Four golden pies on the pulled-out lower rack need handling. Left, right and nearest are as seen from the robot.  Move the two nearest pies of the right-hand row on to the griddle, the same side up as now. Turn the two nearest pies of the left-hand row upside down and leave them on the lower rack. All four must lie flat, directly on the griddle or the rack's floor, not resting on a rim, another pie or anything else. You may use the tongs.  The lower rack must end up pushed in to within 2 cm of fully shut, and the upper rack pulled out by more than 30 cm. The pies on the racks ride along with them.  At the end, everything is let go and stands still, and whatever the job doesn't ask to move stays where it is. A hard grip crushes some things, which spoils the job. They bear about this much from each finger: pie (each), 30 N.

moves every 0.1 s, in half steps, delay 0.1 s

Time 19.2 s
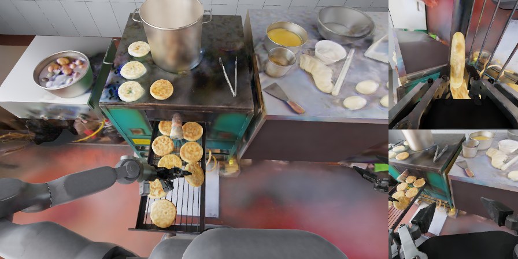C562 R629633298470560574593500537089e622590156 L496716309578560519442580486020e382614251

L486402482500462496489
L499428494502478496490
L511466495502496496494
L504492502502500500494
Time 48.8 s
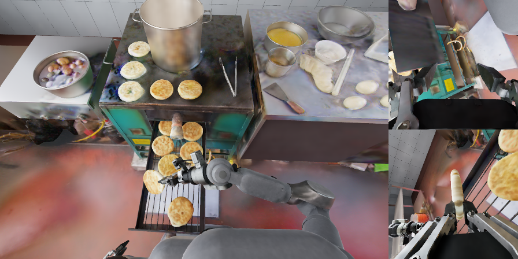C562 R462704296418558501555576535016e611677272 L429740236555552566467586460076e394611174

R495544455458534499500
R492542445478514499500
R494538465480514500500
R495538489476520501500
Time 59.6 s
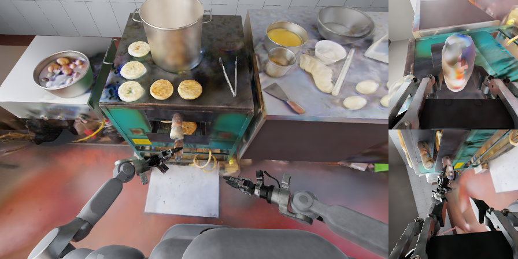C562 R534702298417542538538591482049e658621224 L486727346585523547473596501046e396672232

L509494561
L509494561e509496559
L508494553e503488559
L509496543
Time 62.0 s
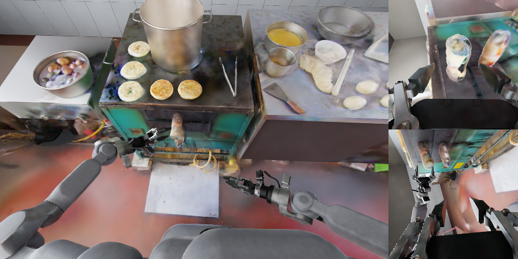C562 R534702298417542538538591482049e658621224 L473698356585523547474597500084e384646242

hold
L525506513
L551514528
L546506521
L534506518500500498492
L533510524500500500492
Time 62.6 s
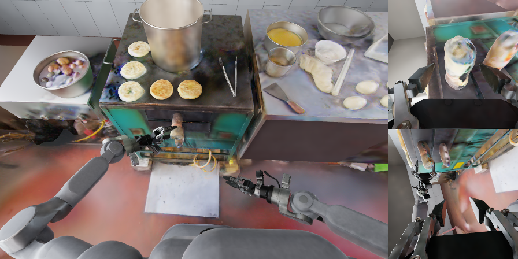C562 R534702298417542538538591482049e658621224 L480701360585523547474596500083e386650245

L538506518500500498483e513512530
L525504513500500500483e505500523
L509504505500500502483
L504502504500500500483
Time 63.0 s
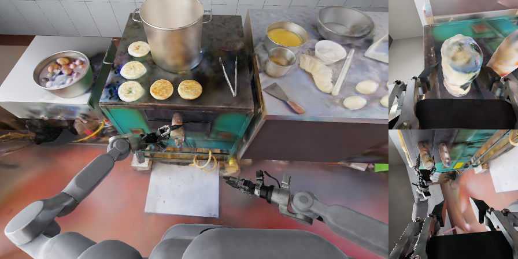C562 R534702298417542538538591482049e658621224 L486702363585523547474596500063e388652249

L502500498500500498483
L505498494500500498483
L504496486500500498483e492484499
L505496476500502498492e489478495
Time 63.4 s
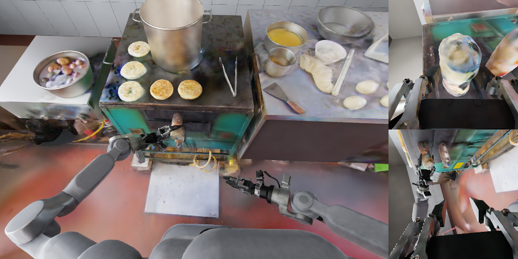C562 R534702298417542538538591482049e658621224 L485702363585523548474596500057e387651249

L504498464500502500492
L505498458500502500492
L504496446
L503496438
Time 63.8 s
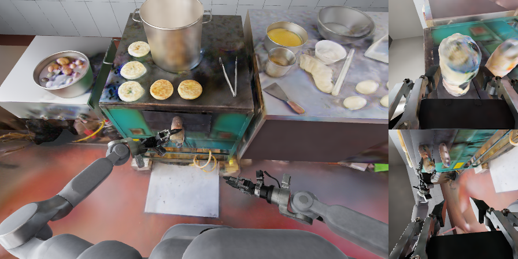C562 R534702298417542538538591482049e658621224 L485702355585523548473596501057e385646245

L504496432
L504496432
L504496434
L504496434
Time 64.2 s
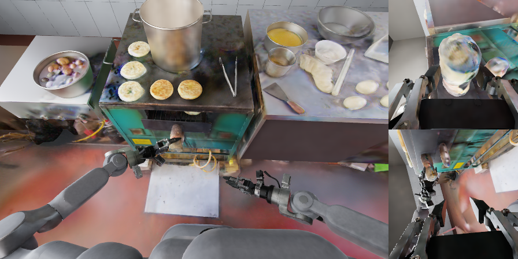C562 R534702298417542538538591482049e658621224 L485702343585523548473596500057e381640238

L504496434
L504496434
L504496434
L504496434
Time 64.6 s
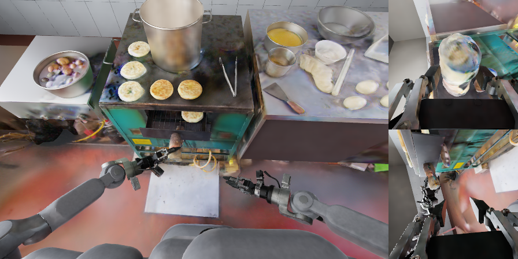C562 R534702298417542538538591482049e658621224 L485702331585523548473596501057e379633233

L501496436
L501496436
L501496436
L501496436
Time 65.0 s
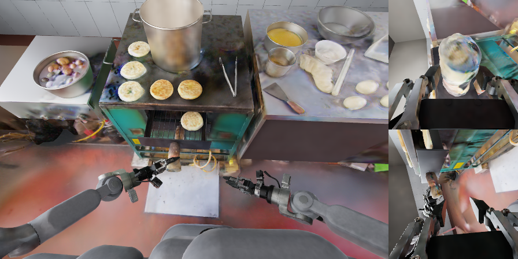C562 R534702298417542538538591482049e658621224 L484702319585523547473596501057e378626229

L501496436
L501496436
L501496436
L501496436
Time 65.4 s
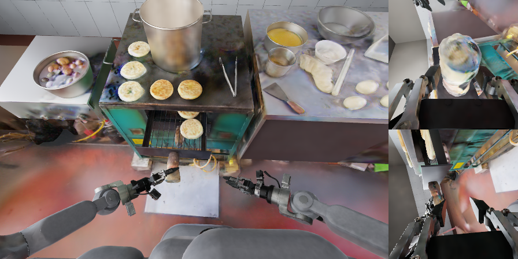C562 R534702298417542538538591482049e658621224 L484702307585523547473596501057e377619226

L501496436
L501496436
L501496436
L501496436
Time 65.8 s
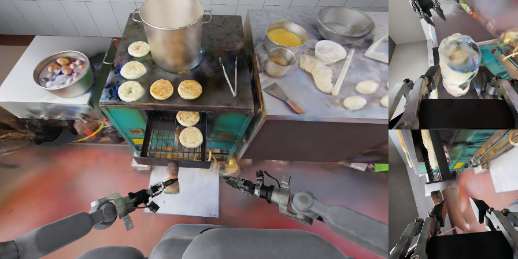C562 R534702298417542538538591482049e658621224 L484702297585523547473596501057e377613224

L501496436
L501496436
L500496444
L502496452
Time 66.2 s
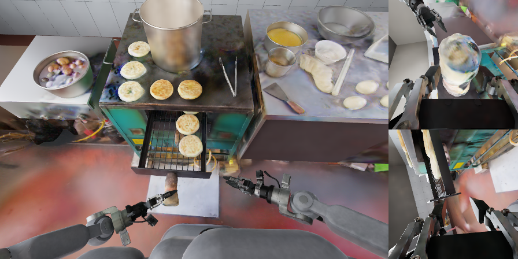C562 R534702298417542538538591482049e658621224 L483702284585523547473596501057e378608224

L502496464
L501496474e501490512
L502496484498500498529e501492512
L501496492498500498529
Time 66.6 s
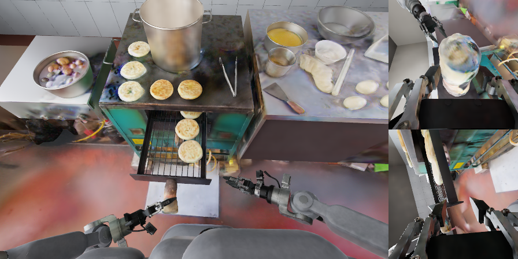C562 R534702298417542538538591482049e658621224 L483702278585523547474596500061e378605225

L496496496500500500523
L490496497502500500508
L474492485
L459492475
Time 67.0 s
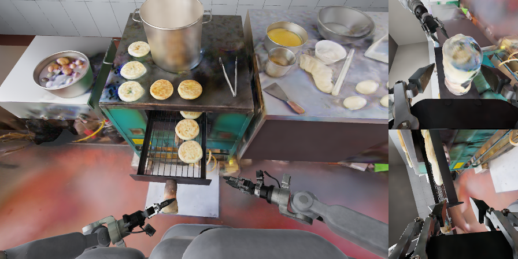C562 R534702298417542538538591482049e658621224 L481700277585521547475597501084e379602226

L445488468
L447484470
L457488475
L453470472
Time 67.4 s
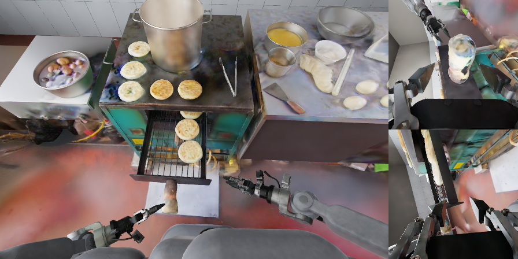C562 R534702298417542538538591482049e658621224 L472697272585522547474597501084e381593226

L441448467
L458468477
L487494492
hold
